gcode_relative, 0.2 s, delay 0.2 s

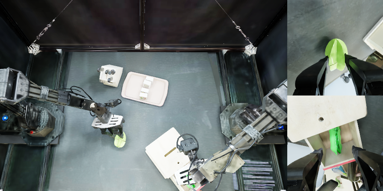R -223 -187 137, 5 0 -100, 31 -95 1, 51. L -63 107 43, -36 -45 -82, -7 -86 50, 27. Camera -255 1 1016, 37 -1 -93, 0 -100 1

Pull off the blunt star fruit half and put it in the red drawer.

T1 G91 G1 X27.6 Y16.6 Z25.1 A3.9 B-3.1 C-5.6 S51.9
T2 G91 G1 X4.2 Y-10.8 Z32.2 A-4.6 B0.4 C0.9 S0.0
